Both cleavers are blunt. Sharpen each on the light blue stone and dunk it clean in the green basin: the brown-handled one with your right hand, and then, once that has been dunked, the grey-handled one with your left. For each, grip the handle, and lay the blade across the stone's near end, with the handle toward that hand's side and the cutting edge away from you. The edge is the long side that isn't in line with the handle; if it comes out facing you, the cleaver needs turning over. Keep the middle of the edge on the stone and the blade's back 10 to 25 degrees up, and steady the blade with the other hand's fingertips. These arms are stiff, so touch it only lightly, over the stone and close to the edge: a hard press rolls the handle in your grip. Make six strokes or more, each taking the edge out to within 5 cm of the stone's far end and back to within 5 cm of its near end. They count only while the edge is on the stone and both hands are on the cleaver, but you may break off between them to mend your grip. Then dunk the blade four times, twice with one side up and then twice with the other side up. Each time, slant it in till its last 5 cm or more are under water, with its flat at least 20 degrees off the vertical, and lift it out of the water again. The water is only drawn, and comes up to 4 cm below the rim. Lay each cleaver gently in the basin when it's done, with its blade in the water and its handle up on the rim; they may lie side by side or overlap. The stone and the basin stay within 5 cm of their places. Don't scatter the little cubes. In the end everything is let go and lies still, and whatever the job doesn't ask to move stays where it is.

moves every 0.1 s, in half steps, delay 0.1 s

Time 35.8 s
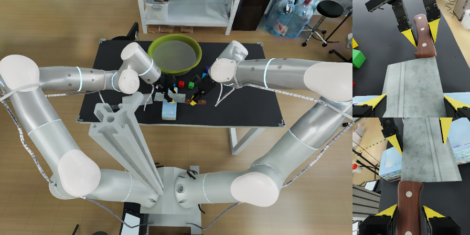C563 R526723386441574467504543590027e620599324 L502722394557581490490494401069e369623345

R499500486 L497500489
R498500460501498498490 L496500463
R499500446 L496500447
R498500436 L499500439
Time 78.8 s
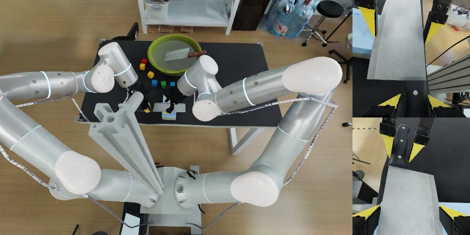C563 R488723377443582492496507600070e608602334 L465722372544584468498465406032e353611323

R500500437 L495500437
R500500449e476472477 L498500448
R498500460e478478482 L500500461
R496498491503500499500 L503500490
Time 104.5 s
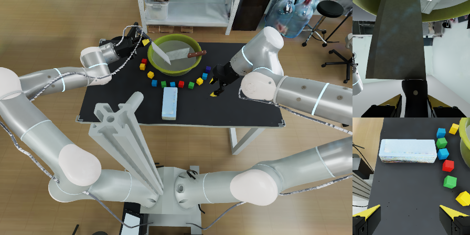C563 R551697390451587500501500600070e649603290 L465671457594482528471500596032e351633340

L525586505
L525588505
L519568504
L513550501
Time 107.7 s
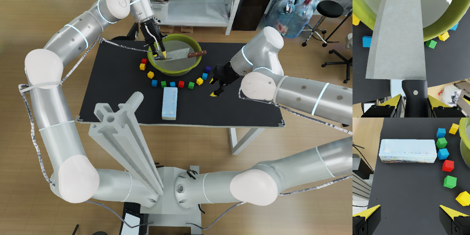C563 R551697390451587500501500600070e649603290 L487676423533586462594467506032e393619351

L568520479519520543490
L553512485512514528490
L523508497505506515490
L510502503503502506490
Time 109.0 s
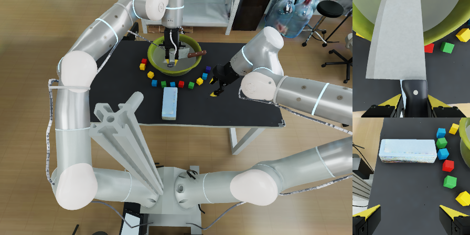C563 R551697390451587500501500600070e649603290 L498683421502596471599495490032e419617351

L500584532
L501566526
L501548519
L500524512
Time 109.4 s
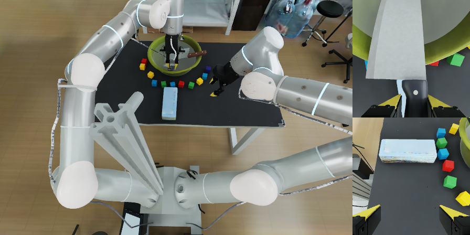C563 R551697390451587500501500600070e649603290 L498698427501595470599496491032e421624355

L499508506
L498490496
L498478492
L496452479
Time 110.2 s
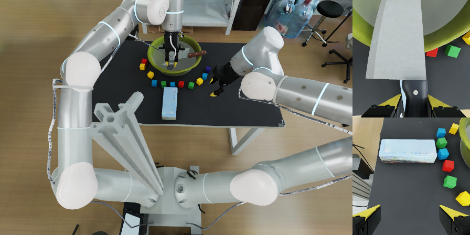C563 R551697390451587500501500600070e649603290 L498688422501595469600496491032e420620353

L498452483
L499488495
L500514504
L501544519
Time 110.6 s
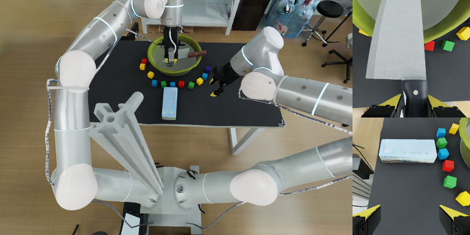C563 R551697390451587500501500600070e649603290 L498681420501595470600496491032e419616351

L502568529
L501582533
L500584532
L501566526
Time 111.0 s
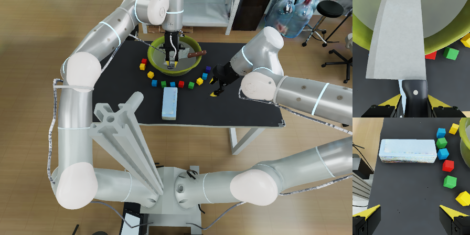C563 R551697390451587500501500600070e649603290 L498692425501596470599496491032e421621353

L501548519
L500524512
L499510506
L497492498
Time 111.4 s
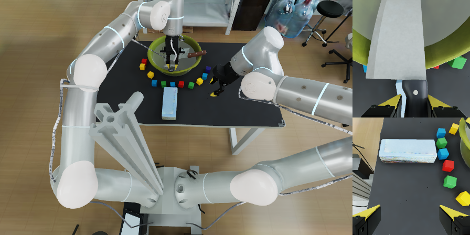C563 R551697390451587500501500600070e649603290 L499699428501595470599496491032e422625356

L496478491
L495452481
L497430470
L498418468
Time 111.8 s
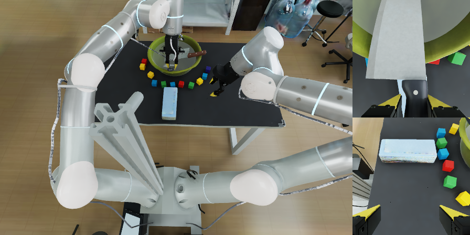C563 R551697390451587500501500600070e649603290 L498695425501595469600496491032e421623354

L496416467
L498434476
L498452483
L499476490
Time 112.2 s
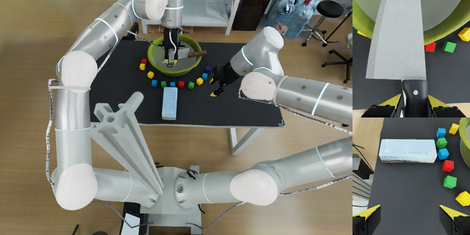C563 R551697390451587500501500600070e649603290 L497682420501595470600496491032e419616351

L499490495
L499496497
L499498497
hold
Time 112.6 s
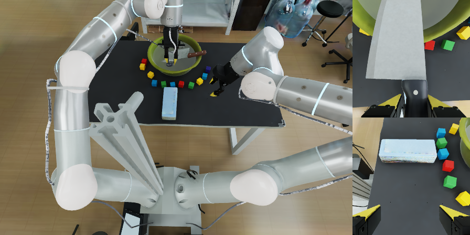C563 R551697390451587500501500600070e649603290 L497680419501595470600496491032e419615350

hold
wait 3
L502508508504496500490
L503518518509492501490
L501540538516488500490
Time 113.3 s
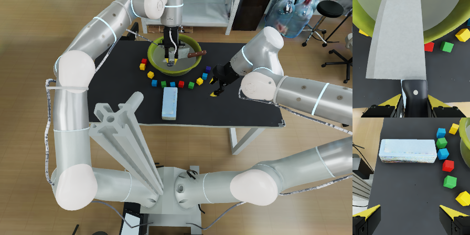C563 R551697390451587500501500600070e649603290 L498681420502596472600496493032e418615350

L499558553522482501490
L493574559526478504490
L493578559526478504490
L494580557523480504490
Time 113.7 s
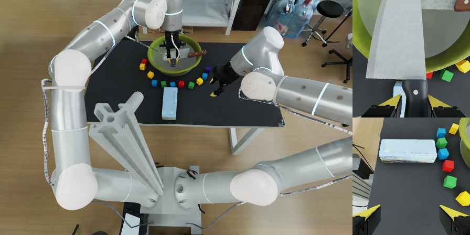C563 R551697390451587500501500600070e649603290 L500690432505599491600495507032e415614350

L494580557523480504490
L496574542517486503490
L496572523508492502490
L495560513
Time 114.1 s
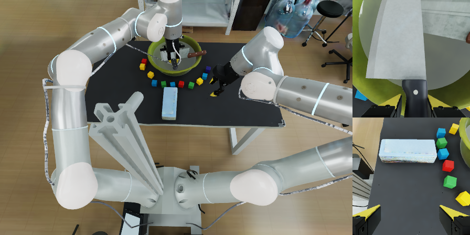C563 R551697390451587500501500600070e649603290 L500702443505600507598494518032e414616351

L492550509
L495542509
L496536507
L497526505
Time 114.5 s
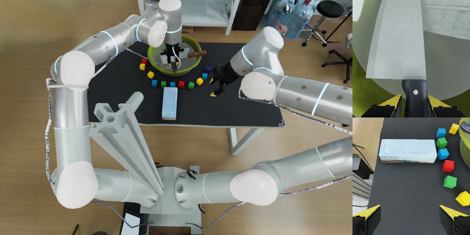C563 R551697390451587500501500600070e649603290 L500710445504600507598495520032e414619353

L497520505
L497512505
L498508503
L498506503
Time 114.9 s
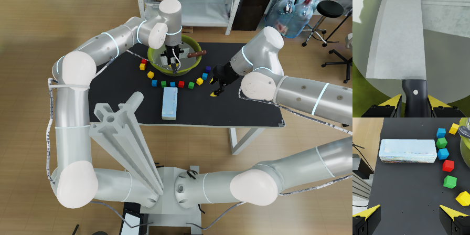C563 R551697390451587500501500600070e649603290 L500713445504600507598495520032e414620354

L498506503
L496504502
L497504501
hold
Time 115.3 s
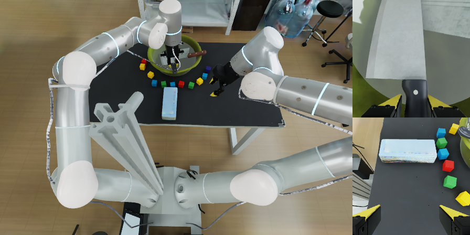C563 R551697390451587500501500600070e649603290 L500713445504600507598495520032e414621354

hold
hold
hold
L500500500502500501515
L500500500502500501515
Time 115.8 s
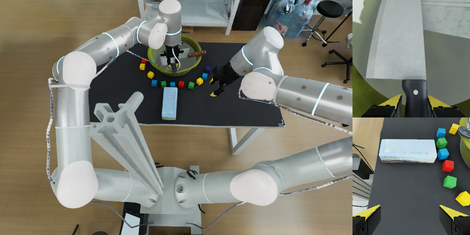C563 R551697390451587500501500600070e649603290 L499713446504600507598495520032e414621354

L501500498499500502513
hold
hold
hold
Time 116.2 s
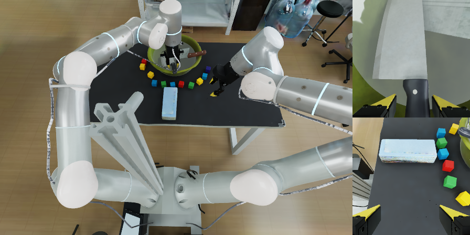C563 R551697390451587500501500600070e649603290 L499714446503600507598496520045e415621354

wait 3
L500486500
L498472499
L501438498
L498410499
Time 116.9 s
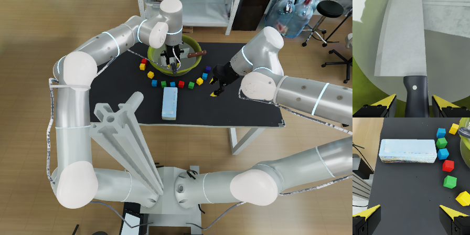C563 R551697390451587500501500600070e649603290 L499711444502600506598497519045e415619353

L500390496
L504384489
L507388476
L509394468
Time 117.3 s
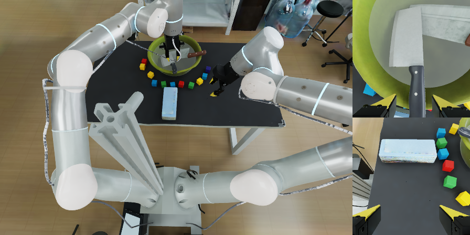C563 R551697390451587500501500600070e649603290 L499694442502600506598497520045e415613348

L508420475
L506444482
L501474491
L499490497
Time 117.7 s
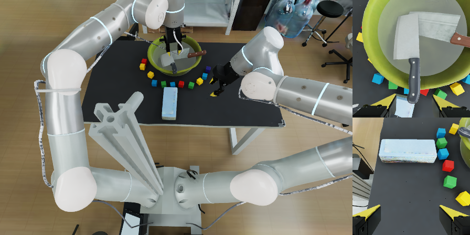C563 R551697390451587500501500600070e649603290 L501681437503600507598496520045e415608344

hold
hold
hold
hold
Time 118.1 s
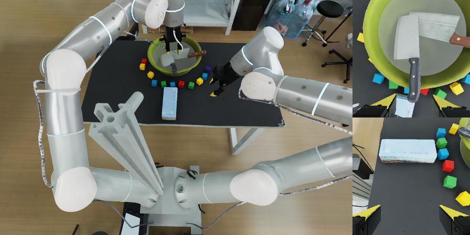C563 R551697390451587500501500600070e649603290 L500680437503600507598496520045e415607344

hold
hold
hold
hold
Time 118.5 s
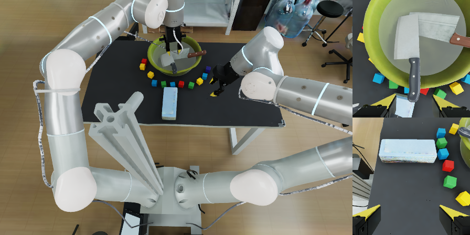C563 R551697390451587500501500600070e649603290 L501680437503600507598496520045e415607344

hold
hold
hold
hold
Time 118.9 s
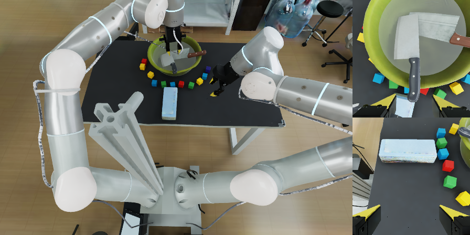C563 R551697390451587500501500600070e649603290 L501680437503600507598496520045e415607344

done
